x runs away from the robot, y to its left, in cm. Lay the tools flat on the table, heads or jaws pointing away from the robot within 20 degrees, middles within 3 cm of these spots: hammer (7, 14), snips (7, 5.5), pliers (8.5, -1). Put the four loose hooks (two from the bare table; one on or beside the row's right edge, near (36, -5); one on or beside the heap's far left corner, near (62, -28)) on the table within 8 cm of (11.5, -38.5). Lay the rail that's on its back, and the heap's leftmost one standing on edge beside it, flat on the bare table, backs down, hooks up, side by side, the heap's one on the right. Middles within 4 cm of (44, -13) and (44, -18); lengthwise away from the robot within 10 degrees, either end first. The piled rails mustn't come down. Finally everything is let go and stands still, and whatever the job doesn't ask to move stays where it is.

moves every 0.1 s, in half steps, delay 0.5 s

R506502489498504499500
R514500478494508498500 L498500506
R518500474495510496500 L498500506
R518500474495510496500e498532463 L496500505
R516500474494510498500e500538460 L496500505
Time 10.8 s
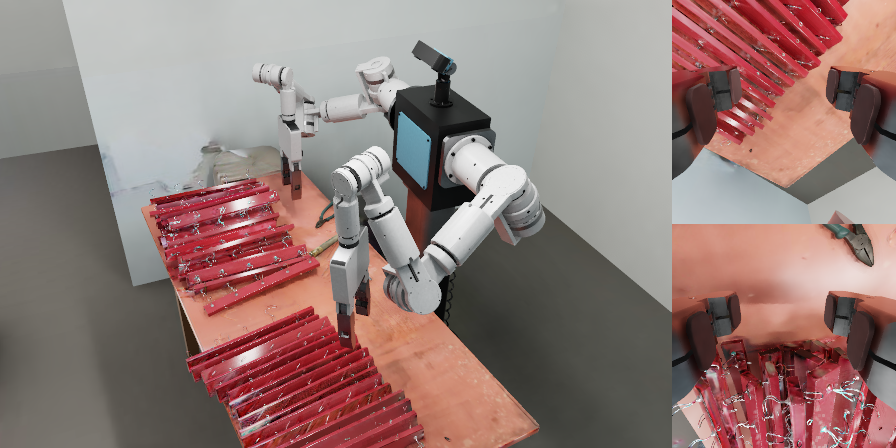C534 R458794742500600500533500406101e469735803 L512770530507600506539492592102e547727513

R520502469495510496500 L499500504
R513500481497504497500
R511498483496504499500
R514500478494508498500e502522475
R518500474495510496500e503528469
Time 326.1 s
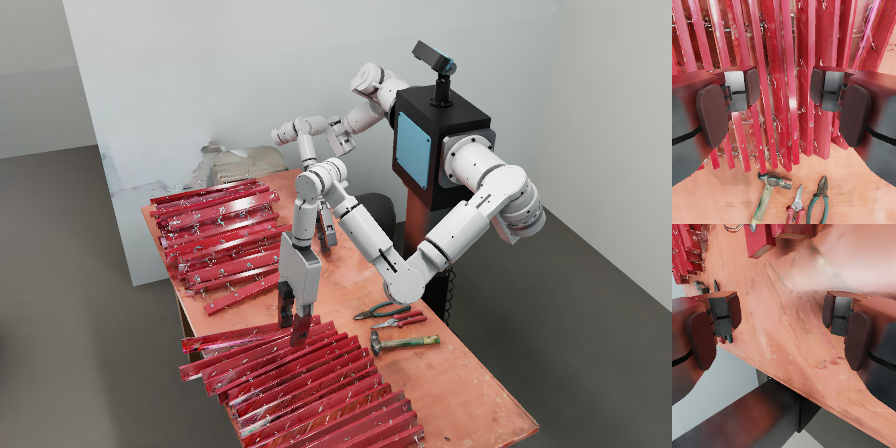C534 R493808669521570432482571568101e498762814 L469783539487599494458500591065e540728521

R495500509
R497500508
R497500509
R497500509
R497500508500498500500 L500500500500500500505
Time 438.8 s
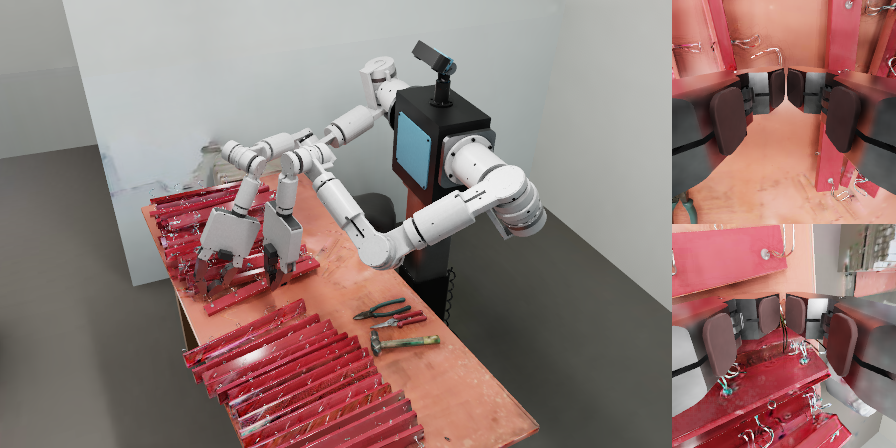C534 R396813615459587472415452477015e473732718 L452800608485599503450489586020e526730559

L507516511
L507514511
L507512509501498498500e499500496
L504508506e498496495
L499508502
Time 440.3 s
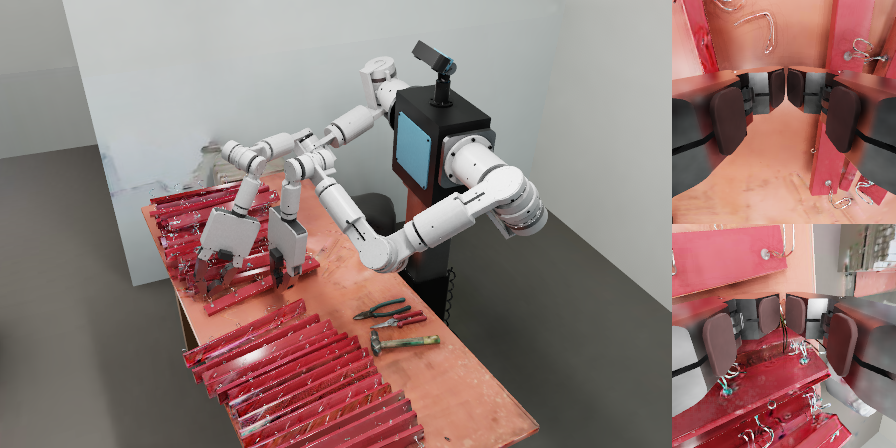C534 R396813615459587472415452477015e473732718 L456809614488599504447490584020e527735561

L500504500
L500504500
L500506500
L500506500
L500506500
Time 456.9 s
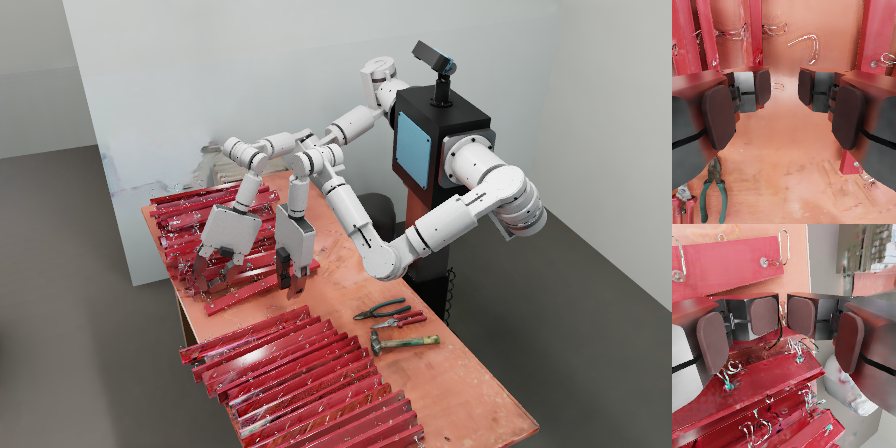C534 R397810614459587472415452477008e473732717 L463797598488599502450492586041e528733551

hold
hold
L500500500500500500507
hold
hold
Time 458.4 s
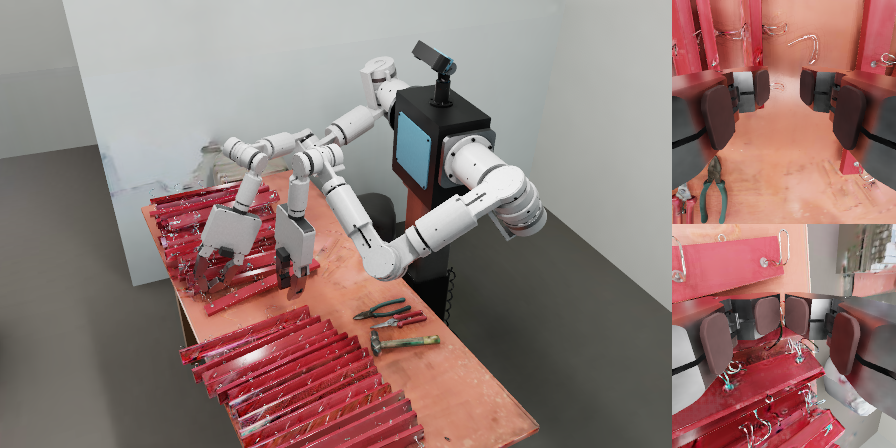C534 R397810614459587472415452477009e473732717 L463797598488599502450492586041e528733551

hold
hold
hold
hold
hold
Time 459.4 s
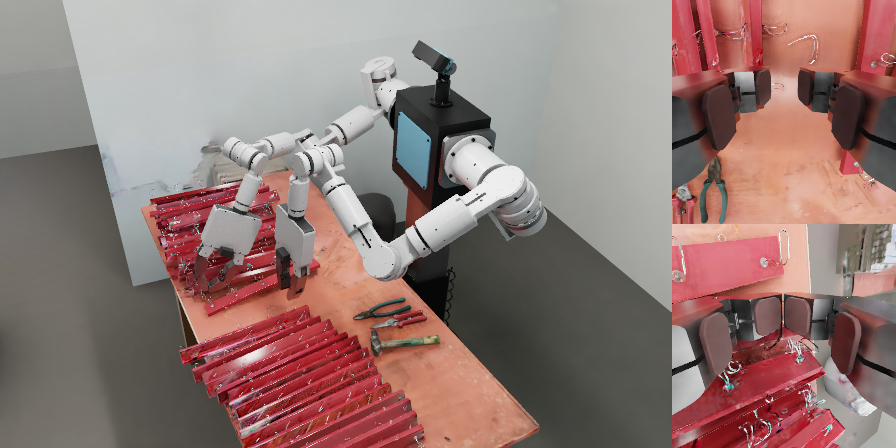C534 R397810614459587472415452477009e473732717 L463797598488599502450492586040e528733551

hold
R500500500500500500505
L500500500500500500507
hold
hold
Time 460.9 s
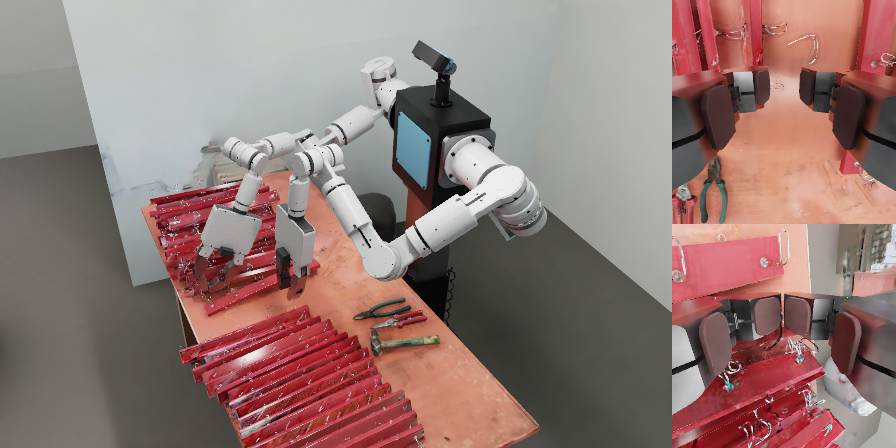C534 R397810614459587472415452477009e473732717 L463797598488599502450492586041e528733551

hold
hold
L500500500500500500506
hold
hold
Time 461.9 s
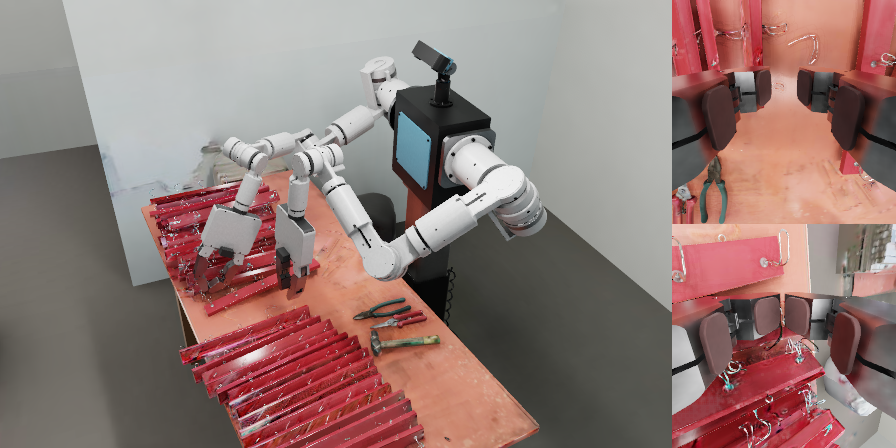C534 R397810614459587472415452477010e473732717 L463797598488599502450492586042e528733551

hold
R500500500500500500505
L500500500500500500505
hold
R500500500500500500505
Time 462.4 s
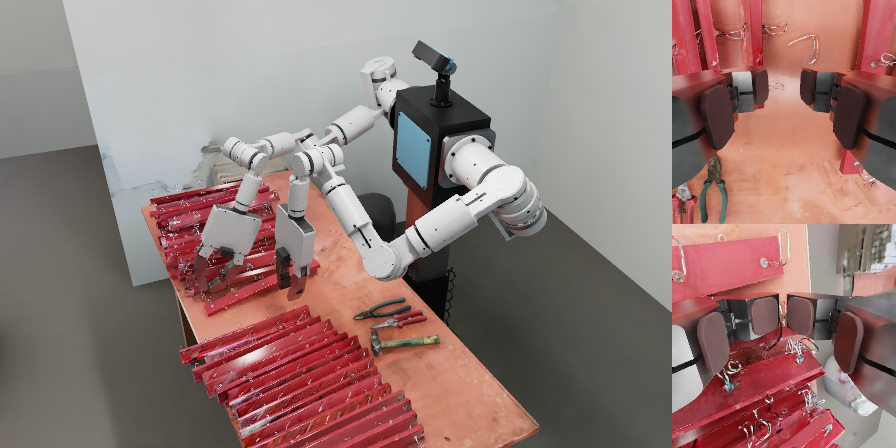C534 R397810614459587472415452477008e473732717 L463797598488599502450492586043e528733551

L500500500500500500505
hold
hold
L500500500500500500507
hold
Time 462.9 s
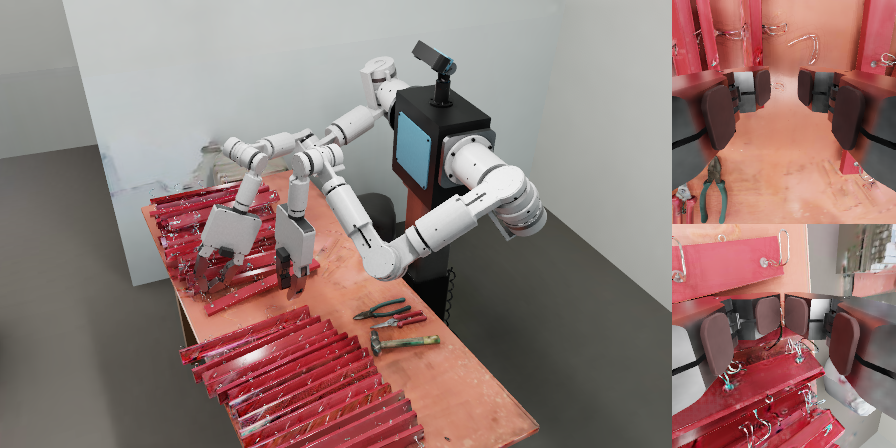C534 R397810614459587472415452477010e473732717 L463797598488599502450492586043e528733551

hold
L500500500500500500506
hold
hold
L500500500500500500506
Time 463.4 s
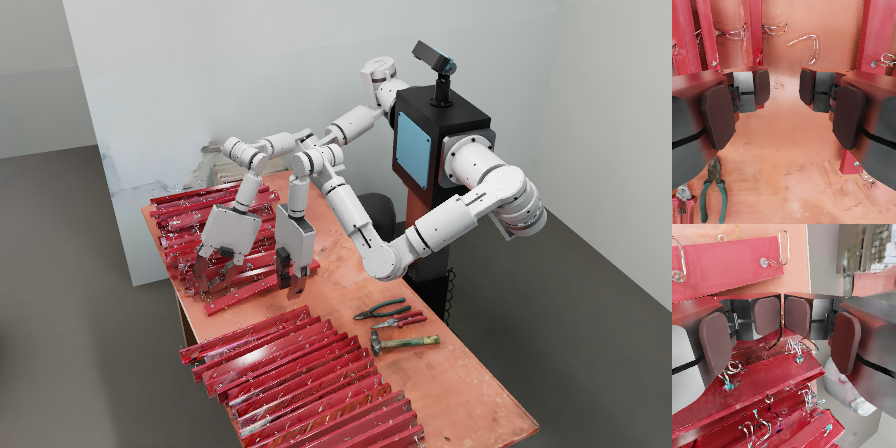C534 R397810614459587472415452477009e473732717 L463797598488599502450492586041e528733551

hold
R500500500500500500505
L500500500500500500506
hold
R500500500500500500505
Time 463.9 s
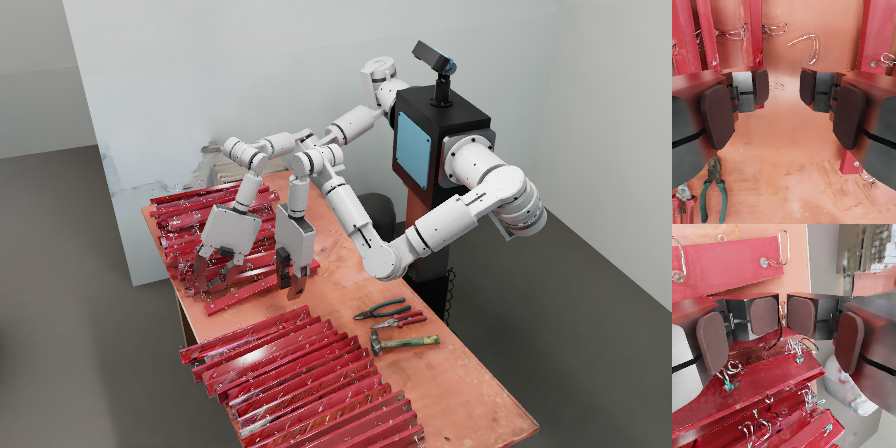C534 R397810614459587472415452477008e473732717 L463797598488599502450492586045e528733551

L500500500500500500505
hold
hold
hold
hold
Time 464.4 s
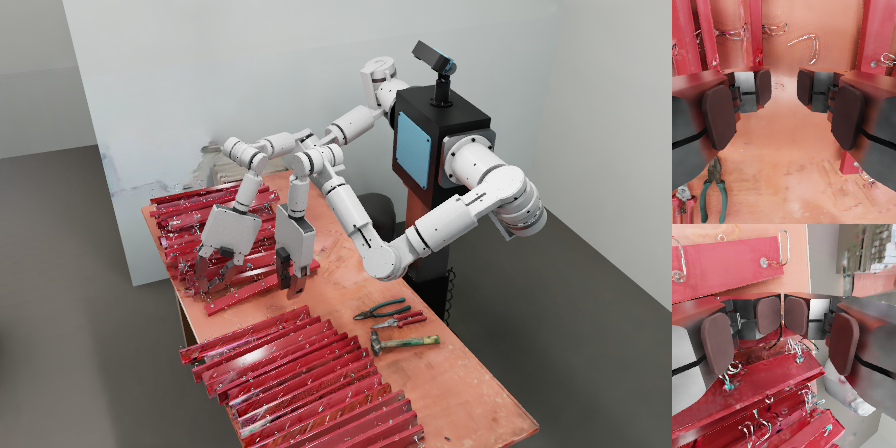C534 R397810614459587472415452477010e473732717 L463797598488599502450492586042e528733551

hold
hold
L500500500500500500505
hold
hold
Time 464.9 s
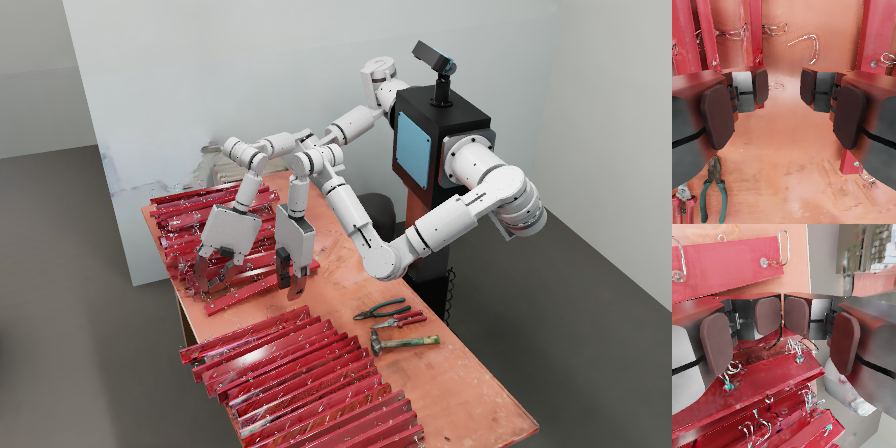C534 R397810614459587472415452477010e473732717 L463797598488599502450492586043e528733551

L500500500500500500506
hold
hold
L500500500500500500506
hold
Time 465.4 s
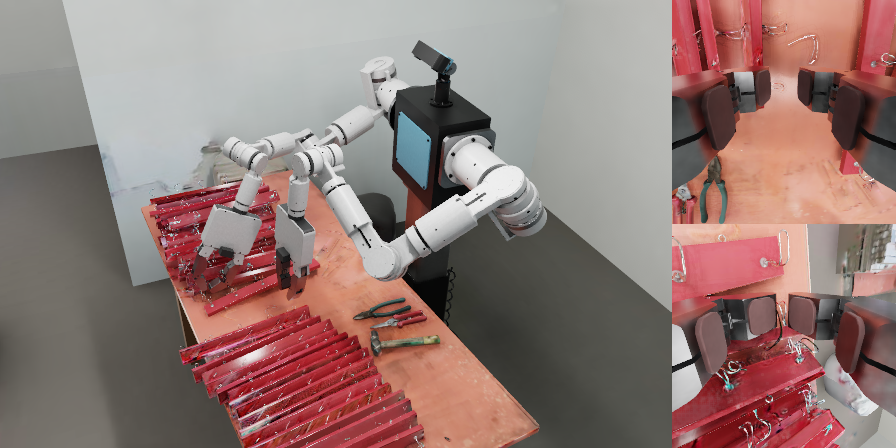C534 R397810614459587472415452477009e473732717 L463797598488599502450492586043e528733551

hold
L500500500500500500507
hold
hold
L500500500500500500507
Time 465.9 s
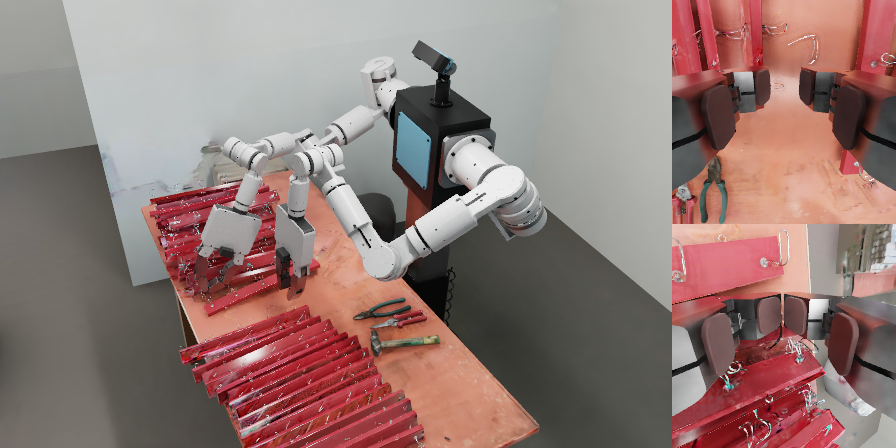C534 R397810614459587472415452477011e473732717 L463797598488599502450492586040e528733551

hold
hold
L500500500500500500507
hold
hold
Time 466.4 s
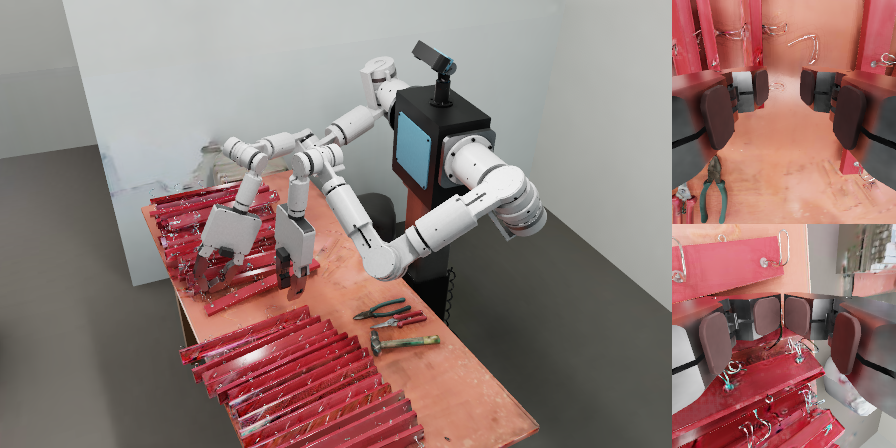C534 R397810614459587472415452477009e473732717 L463797598488599502450492586044e528733551

L500500500500500500506
hold
R500500500500500500505
L499500502500500500505
hold
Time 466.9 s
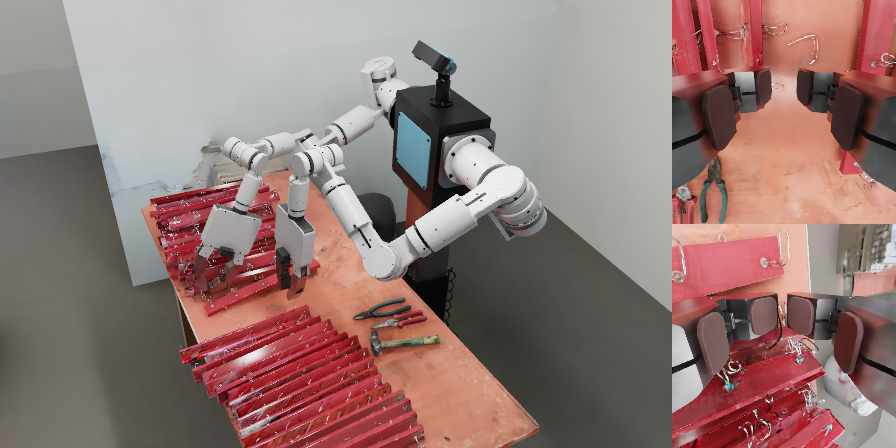C534 R397810614459587472415452477010e473732717 L463797598488599502450492586042e528733551

hold
hold
hold
hold
hold
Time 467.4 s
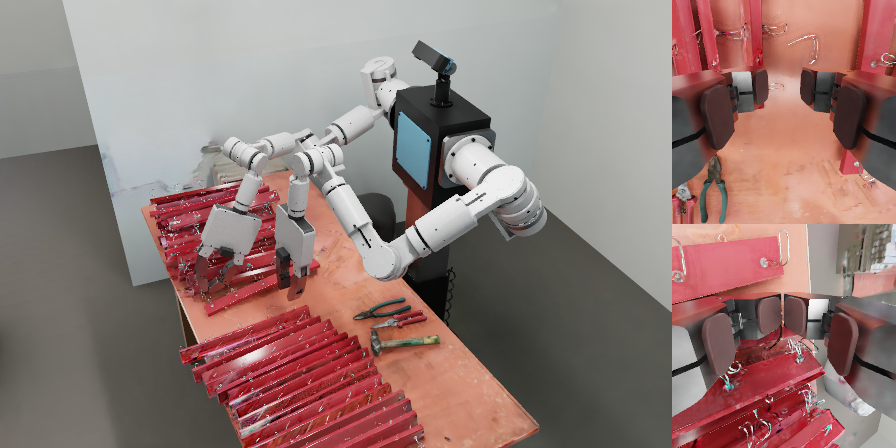C534 R397810614459587472415452477011e473732717 L463797598488599502450492586043e528733551

hold
hold
hold
hold
hold
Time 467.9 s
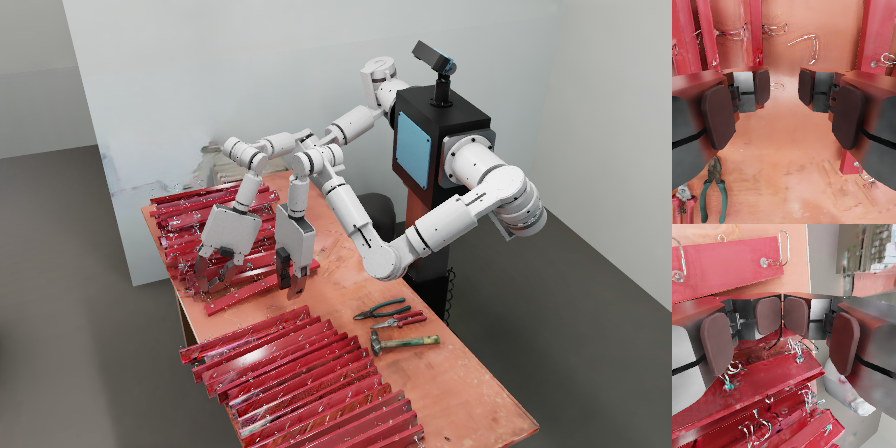C534 R397810614459587472415452477010e473732717 L463797598488599502450492586044e528733551

hold
R500500500500500500505
hold
hold
R500500500500500500505
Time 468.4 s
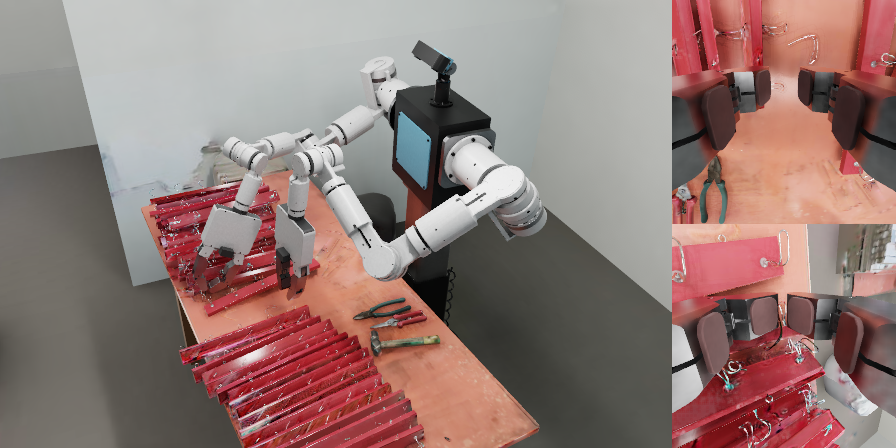C534 R397810614459587472415452477009e473732717 L463797598488599502450492586041e528733551

hold
hold
hold
hold
hold
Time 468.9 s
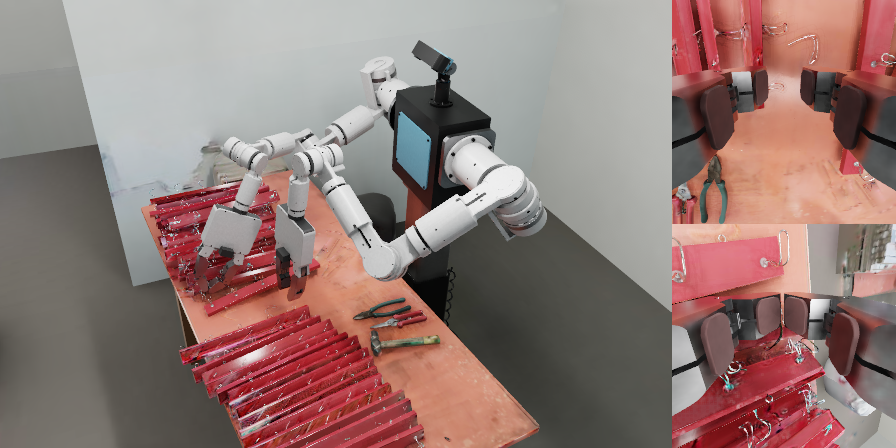C534 R397810614459587472415452477010e473732717 L463797598488599502450492586043e528733551

L501500498500500500505
R500500500500500500505
hold
R500498500500500500514 L511488457498502499517
R500496500500500500517 L524476411496504499509
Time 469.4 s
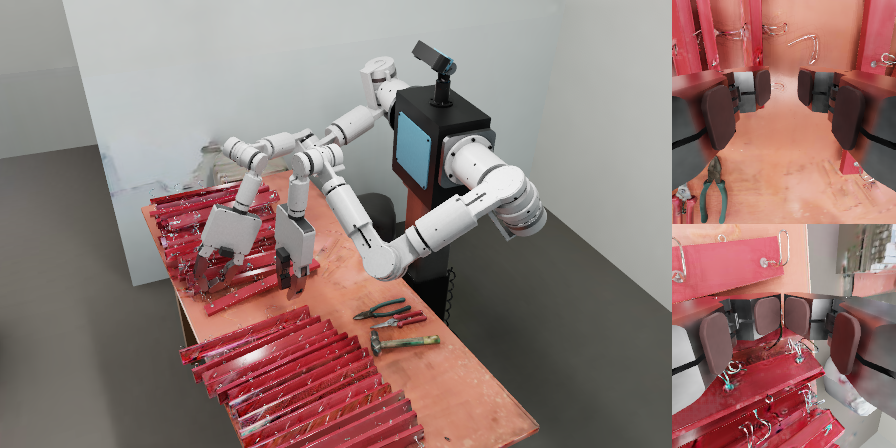C534 R397810614459587472415452477009e473732717 L463797598488599502450492586043e528733550

R500496500500500500517 L527472391496504501512
R500498500500500500512 L526472392496504501511
L526472392496504499513
L526472392498504499510
L524472392497502501513
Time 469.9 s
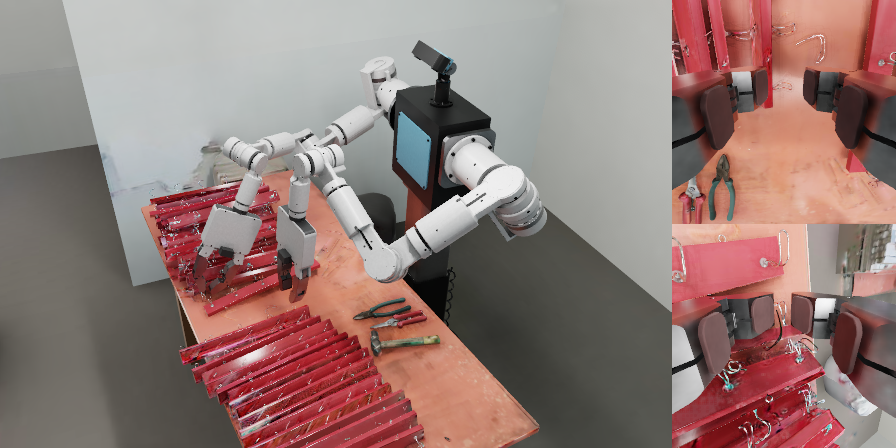C534 R397810614459587472415452477021e473732717 L466796592489599502451493587052e529733547

L526472392496502501509e528496451
L526472392496502499513e527494454
L525472394496502499509
L528472393496504499513
L529472391496504499509
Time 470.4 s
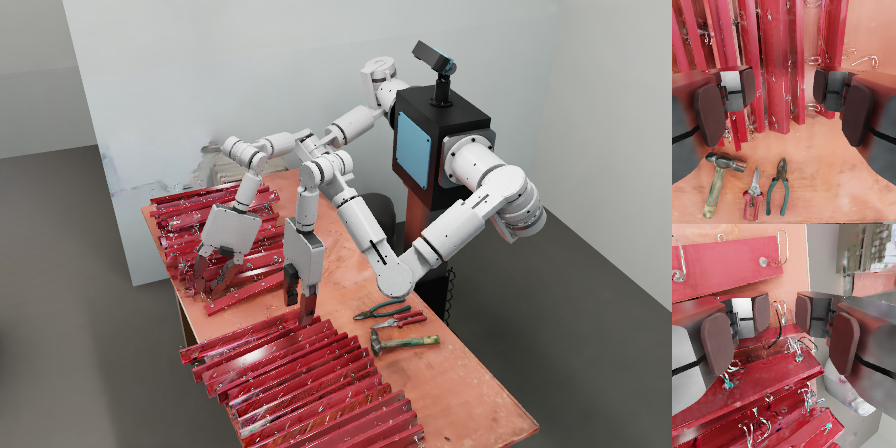C534 R396809614459587472415452477036e473732717 L473789564490599499455496589076e536731530

L515482435
L505494481
hold
hold
hold
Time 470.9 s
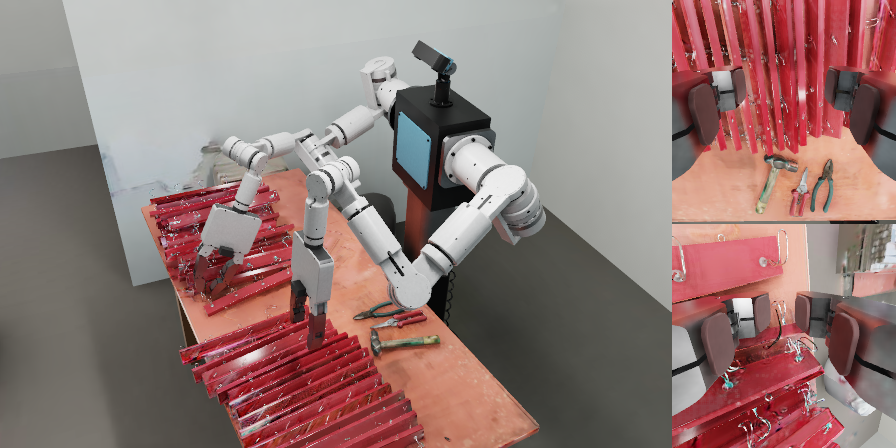C534 R396809614459587472415452477036e473732717 L480781536490599496459500591099e543728517

hold
hold
hold
hold
hold
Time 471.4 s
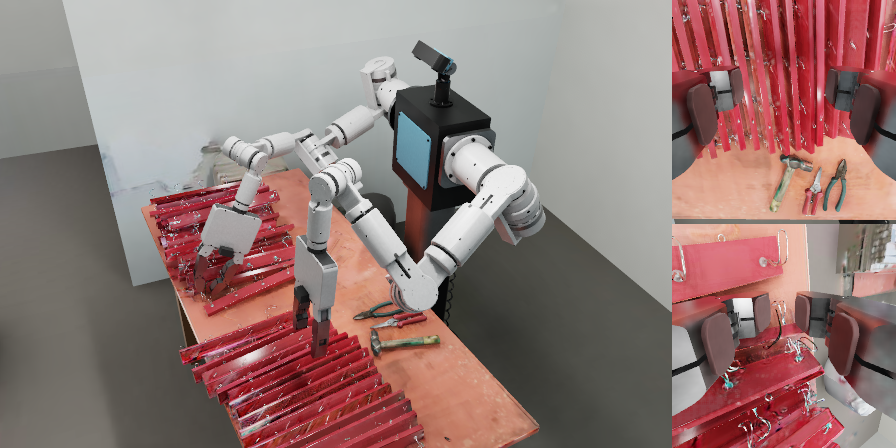C534 R396809614459587472415452477036e473732717 L482780530491599495459501591101e546726513

hold
hold
hold
hold
hold
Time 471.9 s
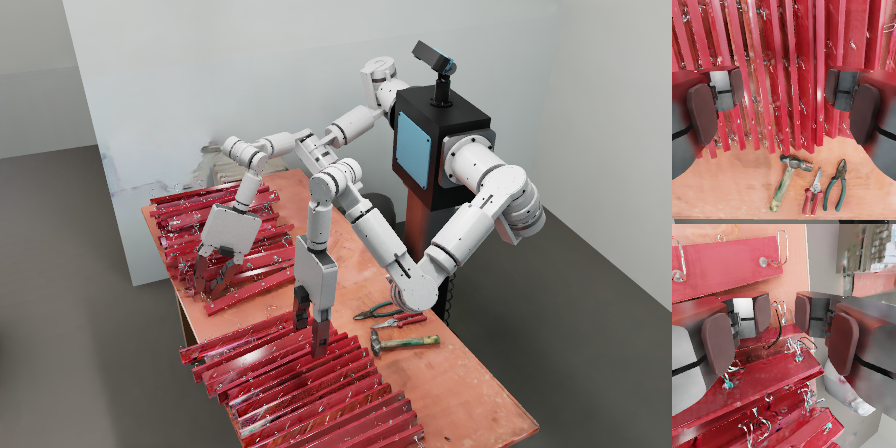C534 R396809614459587472415452477036e473732717 L482780530491599495459501591101e546726513

hold
hold
hold
hold
hold
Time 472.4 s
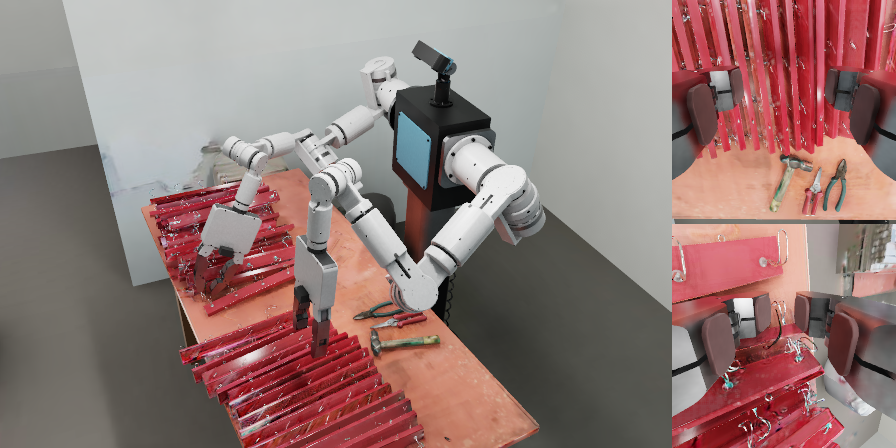C534 R396809614459587472415452477035e473732717 L482780530491599495459501591101e546726513

hold
hold
hold
hold
hold
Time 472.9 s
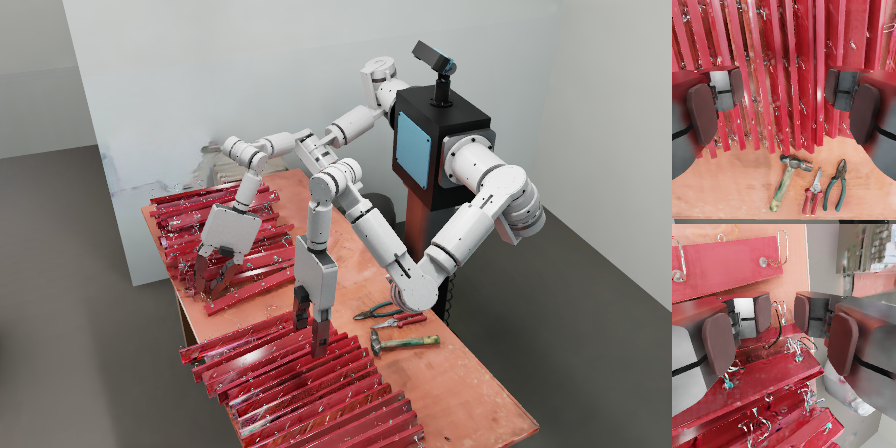C534 R396809614459587472415452477035e473732717 L482780530491599495459501591101e546726513

hold
hold
hold
hold
hold
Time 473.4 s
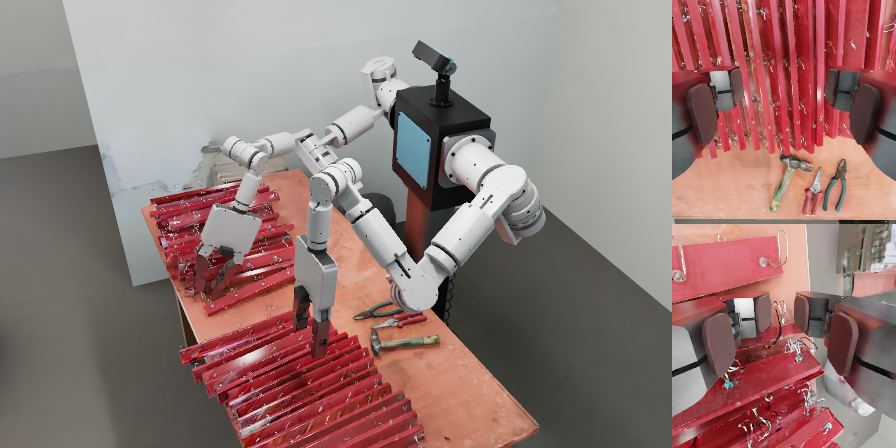C534 R396809614459587472415452477035e473732717 L482780530491599495459501591101e546726513

hold
hold
hold
hold
hold
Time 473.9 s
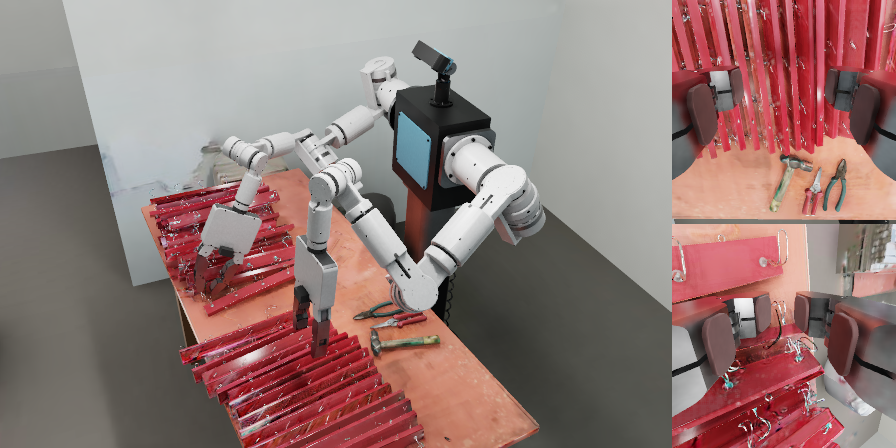C534 R396809614459587472415452477035e473732717 L482780530491599495459501591101e546726513

hold
hold
hold
hold
hold
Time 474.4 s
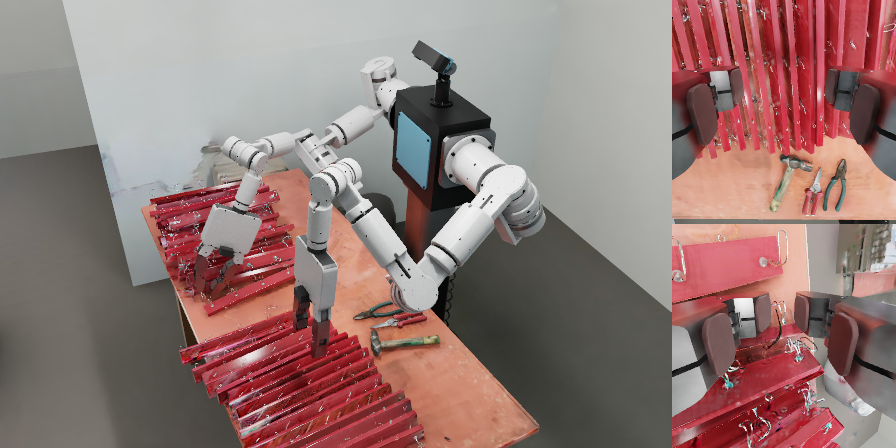C534 R396809614459587472415452477035e473732717 L482780530491599495459501591101e546726513

hold
hold
hold
hold
hold
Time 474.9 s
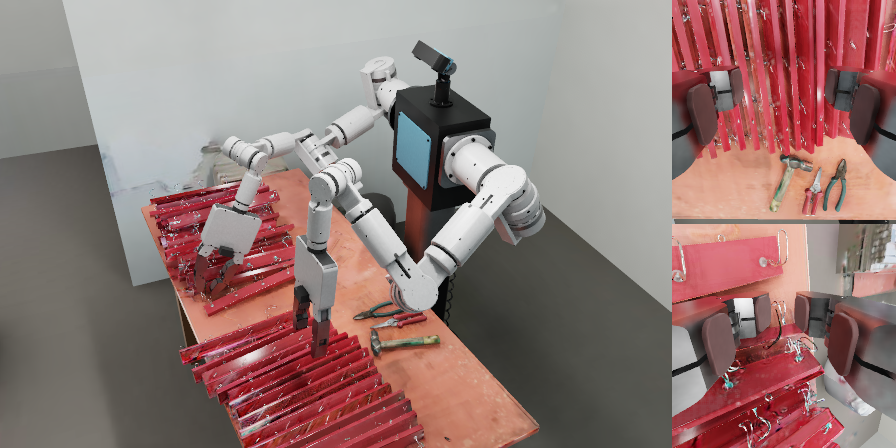C534 R396809614459587472415452477035e473732717 L482780530491599495459501591101e546726513

hold
hold
hold
hold
hold
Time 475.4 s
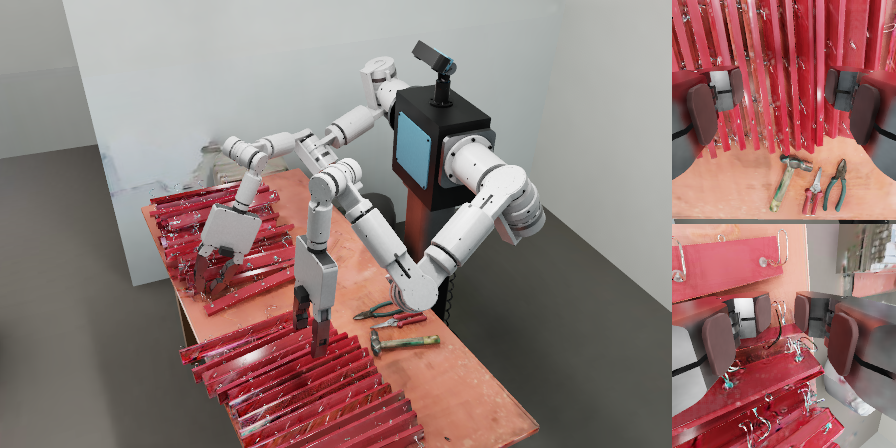C534 R396809614459587472415452477035e473732717 L482780530491599495459501591101e546726513

hold
hold
hold
hold
hold
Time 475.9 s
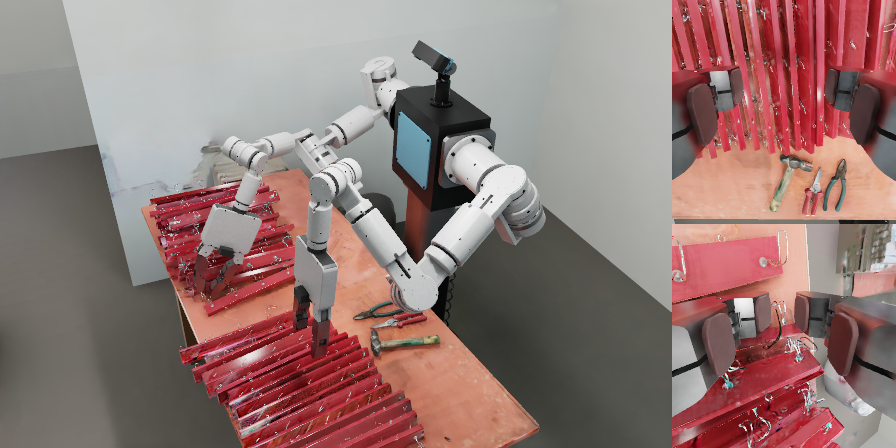C534 R396809614459587472415452477035e473732717 L482780530491599495459501591101e546726513

hold
hold
hold
hold
hold
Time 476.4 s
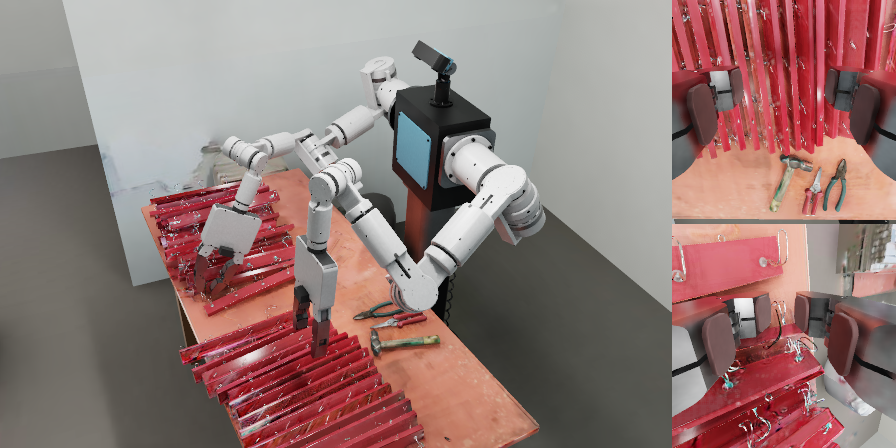C534 R396809614459587472415452477035e473732717 L482780530491599495459501591101e546726513

hold
hold
hold
hold
hold
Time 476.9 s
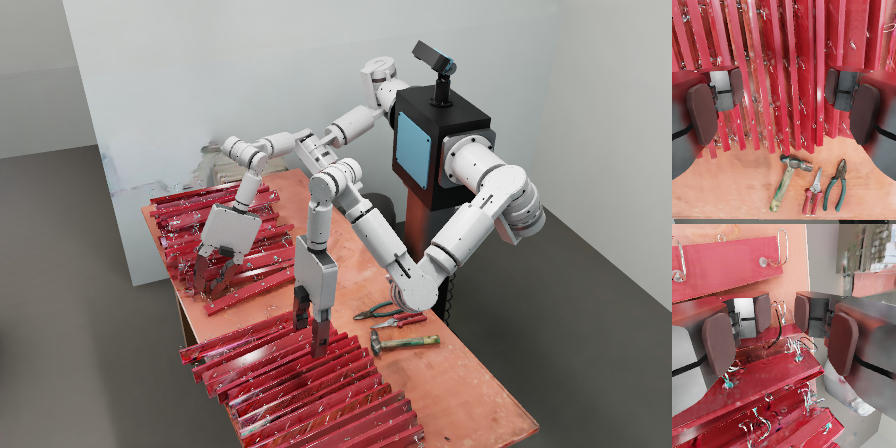C534 R396809614459587472415452477035e473732717 L482780530491599495459501591101e546726513

hold
hold
hold
hold
hold
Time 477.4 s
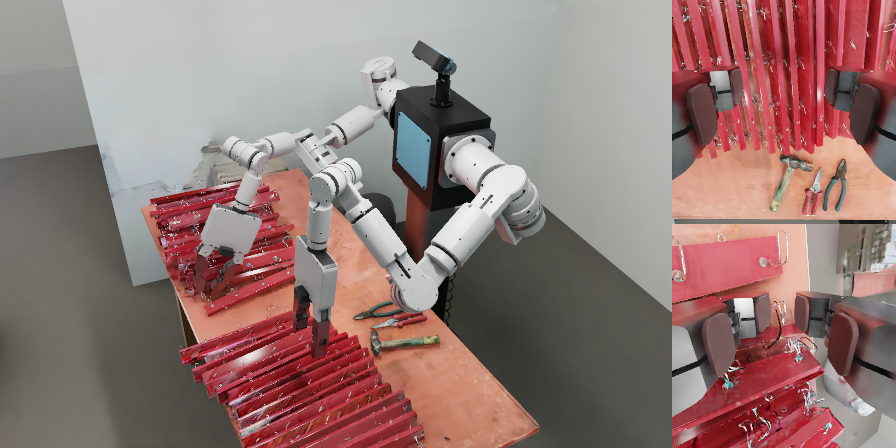C534 R396809614459587472415452477035e473732717 L482780530491599495459501591101e546726513

hold
hold
hold
hold
hold
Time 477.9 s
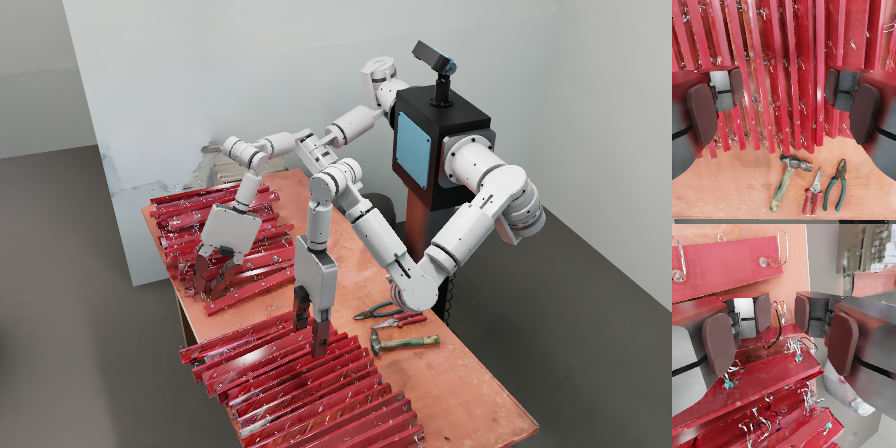C534 R396809614459587472415452477036e473732717 L482780530491599495459501591101e546726513

hold
hold
hold
hold
hold
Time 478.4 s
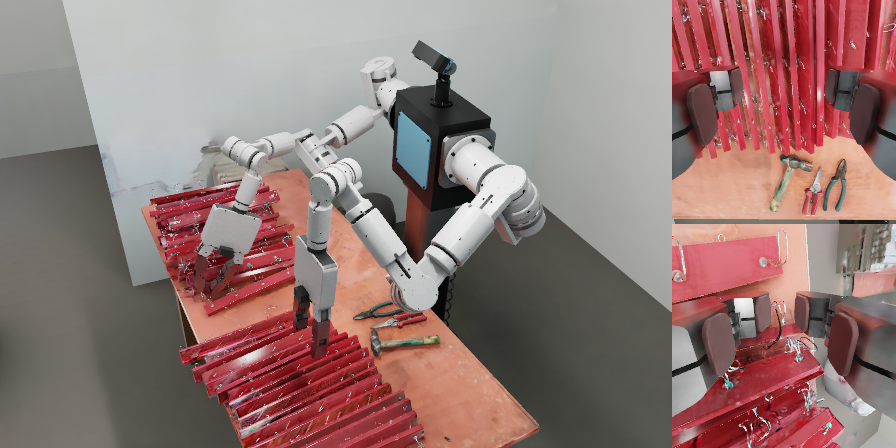C534 R396809614459587472415452477035e473732717 L482780530491599495459501591101e546726513

hold
hold
hold
hold
hold
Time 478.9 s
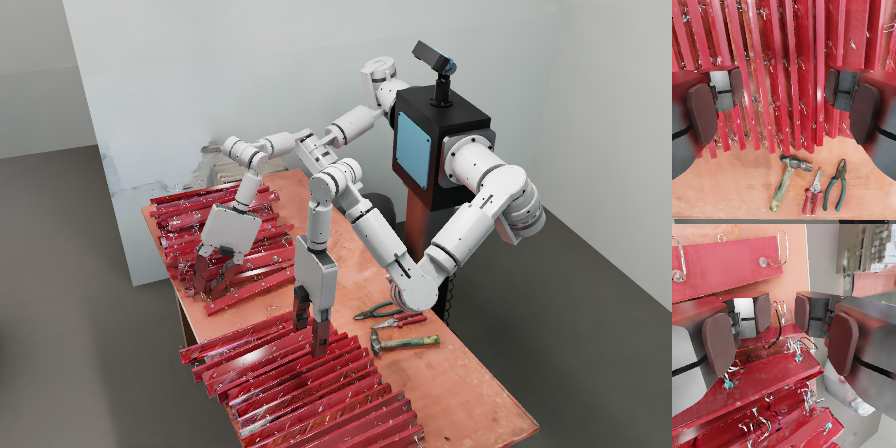C534 R396809614459587472415452477036e473732717 L482780530491599495459501591101e546726513

hold
hold
hold
hold
hold
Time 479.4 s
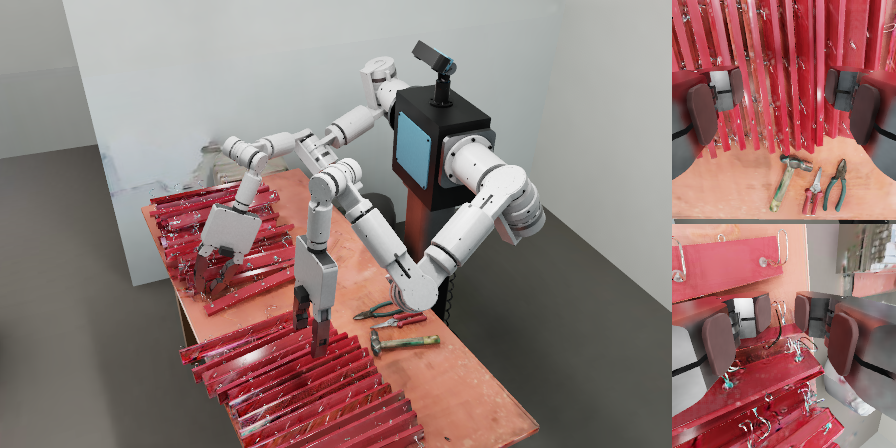C534 R396809614459587472415452477036e473732717 L482780530491599495459501591101e546726513

hold
hold
hold
hold
hold
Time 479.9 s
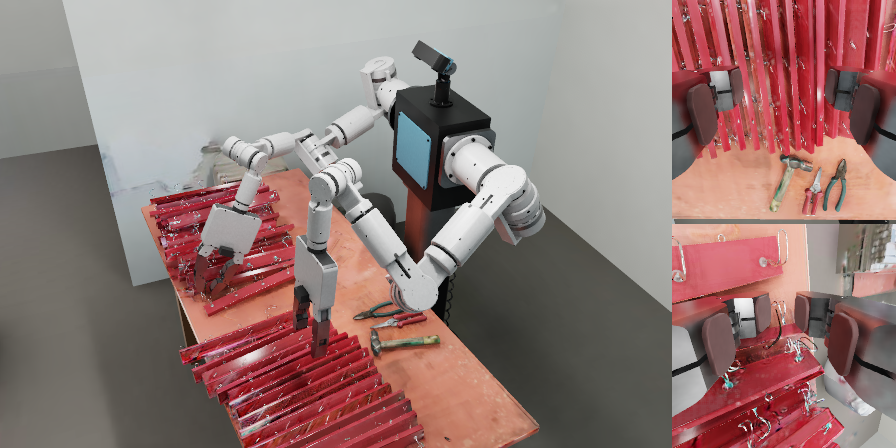C534 R396809614459587472415452477036e473732717 L482780530491599495459501591101e546726513

hold
hold
hold
hold
hold
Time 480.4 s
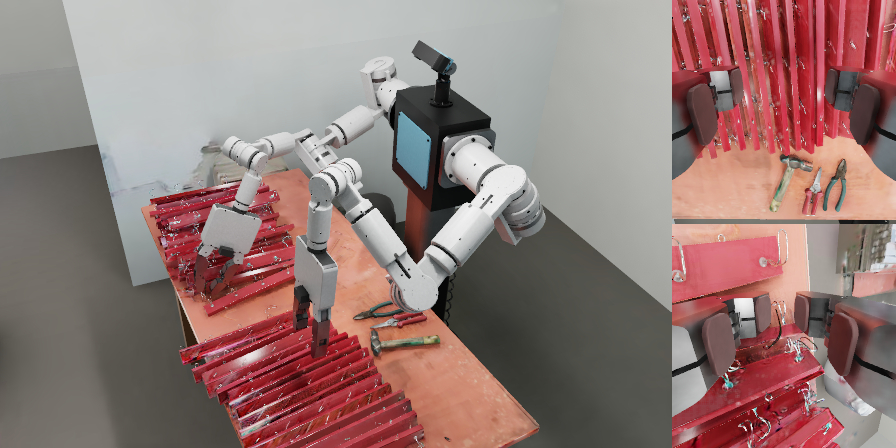C534 R396809614459587472415452477036e473732717 L482780530491599495459501591101e546726513

hold
hold
hold
hold
hold
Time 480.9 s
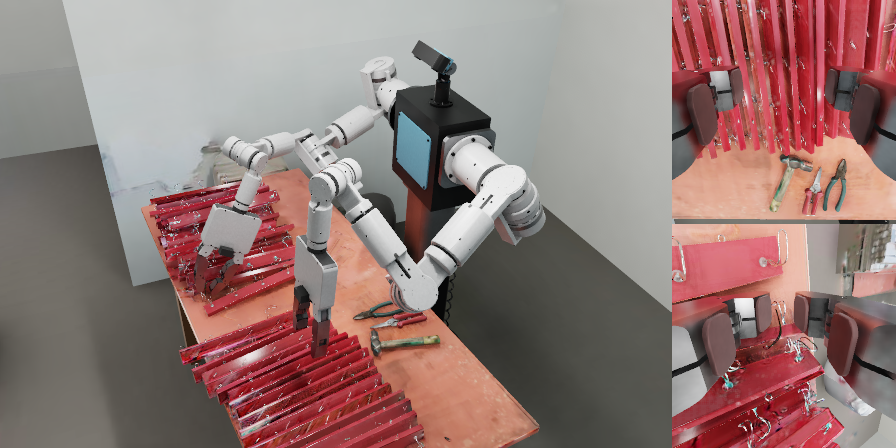C534 R396809614459587472415452477036e473732717 L482780530491599495459501591101e546726513

hold
hold
hold
hold
hold
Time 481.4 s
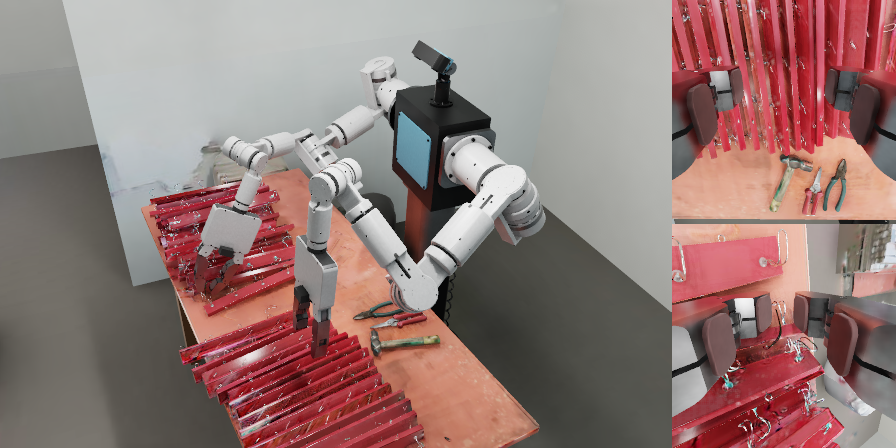C534 R396809614459587472415452477035e473732717 L482780530491599495459501591101e546726513

hold
hold
hold
hold
hold
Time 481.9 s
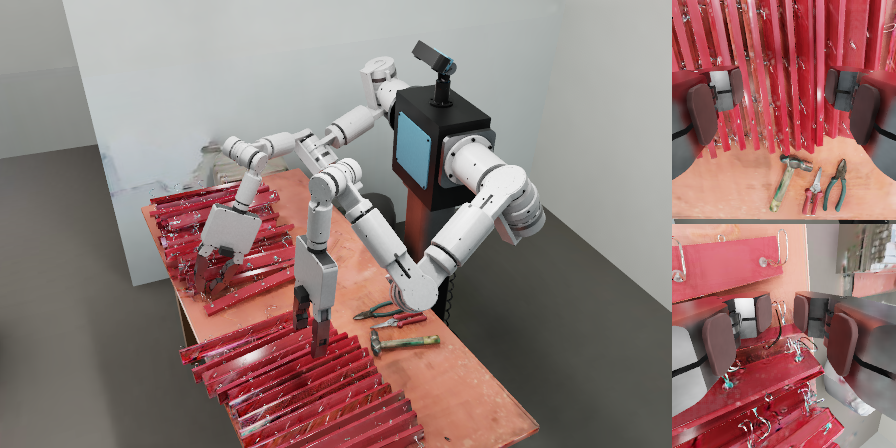C534 R396809614459587472415452477036e473732717 L482780530491599495459501591101e546726513

hold
hold
hold
hold
hold
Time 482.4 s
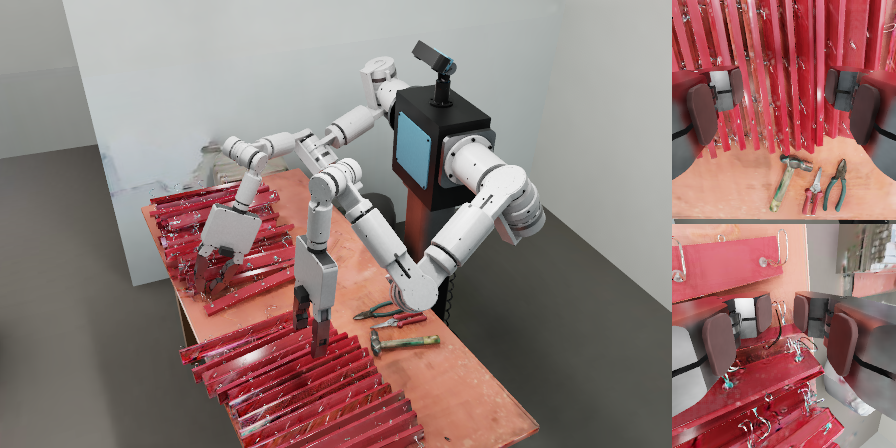C534 R396809614459587472415452477035e473732717 L482780530491599495459501591101e546726513

hold
hold
hold
hold
hold
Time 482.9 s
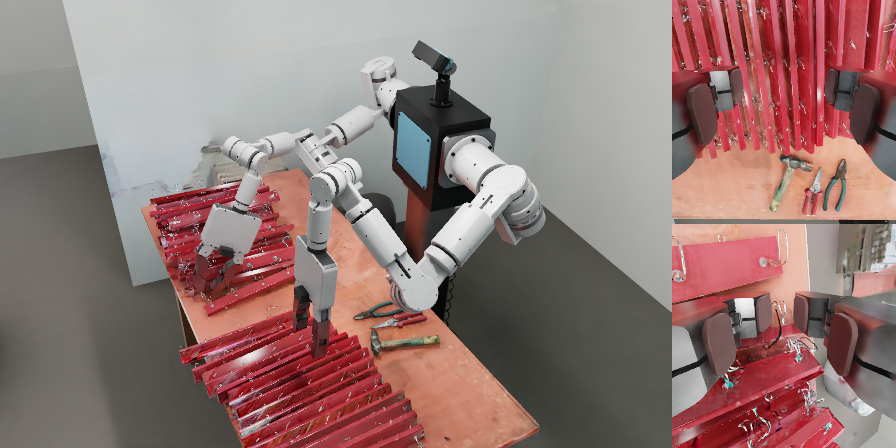C534 R396809614459587472415452477035e473732717 L482780530491599495459501591101e546726513

hold
hold
hold
hold
hold
